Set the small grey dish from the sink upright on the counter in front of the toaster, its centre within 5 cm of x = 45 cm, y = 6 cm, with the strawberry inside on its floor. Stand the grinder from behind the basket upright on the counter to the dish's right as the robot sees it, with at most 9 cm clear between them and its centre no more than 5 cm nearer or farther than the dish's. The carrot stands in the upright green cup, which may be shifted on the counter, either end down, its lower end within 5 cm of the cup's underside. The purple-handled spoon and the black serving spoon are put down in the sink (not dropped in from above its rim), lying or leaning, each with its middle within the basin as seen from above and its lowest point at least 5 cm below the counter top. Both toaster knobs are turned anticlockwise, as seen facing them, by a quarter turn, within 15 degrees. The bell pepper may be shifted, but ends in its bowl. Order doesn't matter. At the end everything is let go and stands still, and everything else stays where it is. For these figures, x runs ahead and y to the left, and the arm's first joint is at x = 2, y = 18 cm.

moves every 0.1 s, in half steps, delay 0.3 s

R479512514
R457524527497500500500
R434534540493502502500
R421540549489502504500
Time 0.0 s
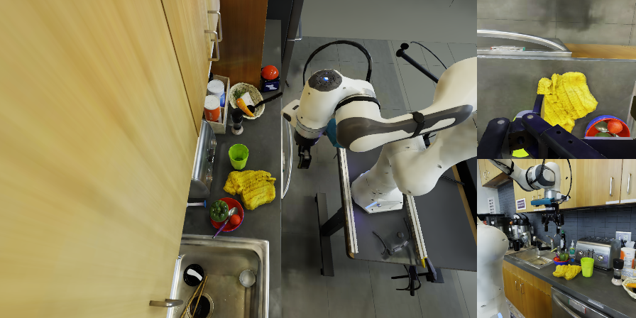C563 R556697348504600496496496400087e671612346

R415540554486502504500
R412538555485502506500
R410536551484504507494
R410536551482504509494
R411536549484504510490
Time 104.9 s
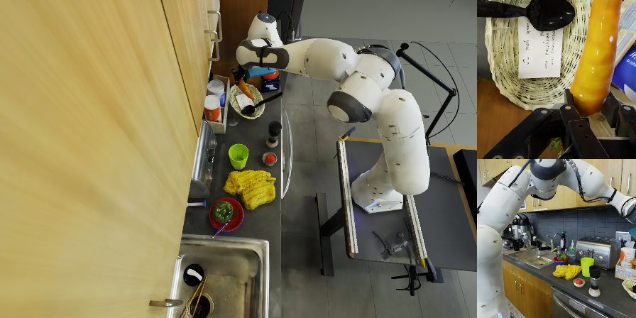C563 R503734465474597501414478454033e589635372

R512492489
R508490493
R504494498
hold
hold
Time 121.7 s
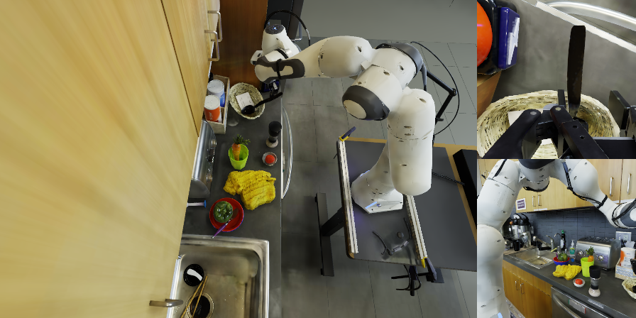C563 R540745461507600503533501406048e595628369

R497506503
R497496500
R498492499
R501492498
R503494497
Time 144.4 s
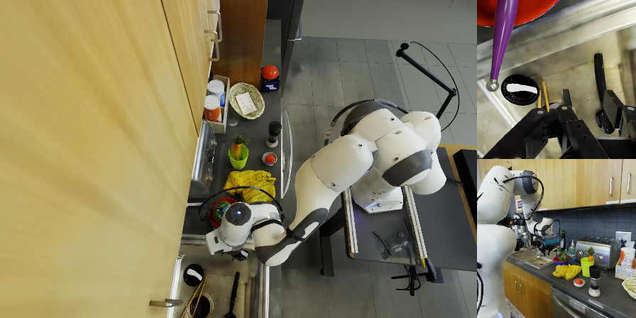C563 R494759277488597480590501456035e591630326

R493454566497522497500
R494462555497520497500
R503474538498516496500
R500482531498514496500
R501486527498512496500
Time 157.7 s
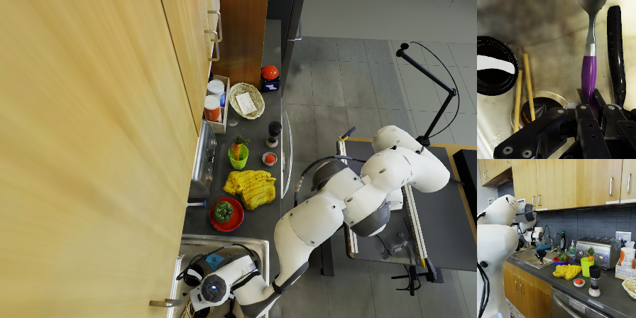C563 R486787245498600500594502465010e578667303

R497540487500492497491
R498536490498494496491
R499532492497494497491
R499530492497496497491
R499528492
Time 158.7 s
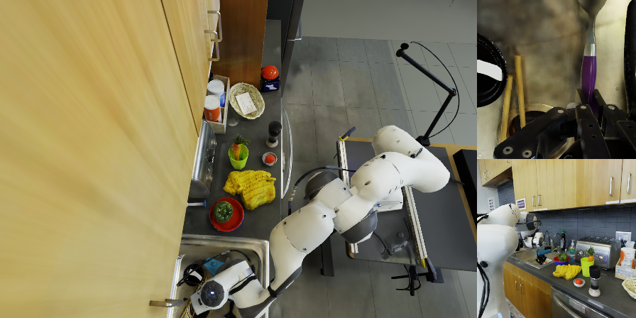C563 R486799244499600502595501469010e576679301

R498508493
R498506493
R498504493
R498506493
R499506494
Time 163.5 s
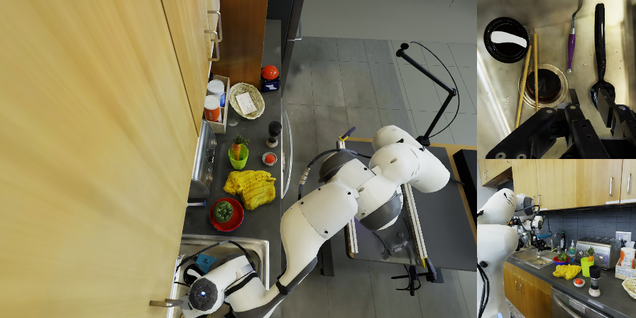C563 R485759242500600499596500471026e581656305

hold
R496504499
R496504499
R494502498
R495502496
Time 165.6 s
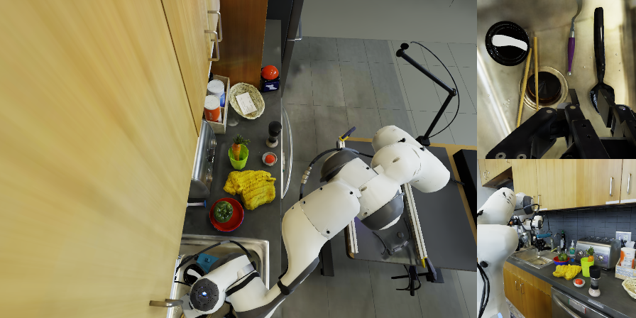C563 R485759243500600500595500470026e582655305

hold
hold
hold
hold
hold
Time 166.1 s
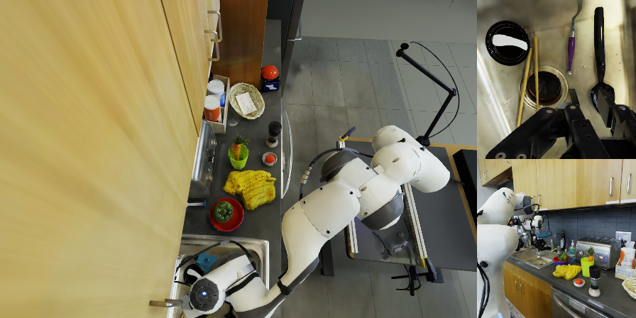C563 R485759243500600500595500470026e582655305

hold
hold
hold
hold
hold
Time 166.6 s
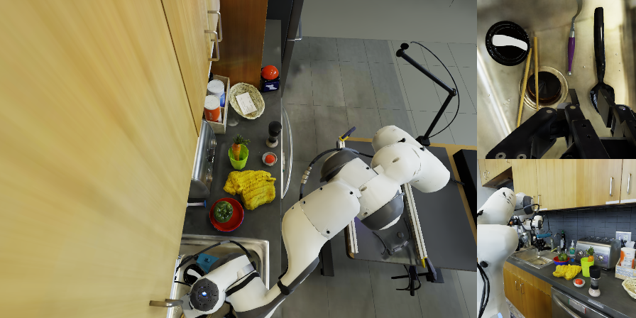C563 R485759243500600500595500470026e582655305

done
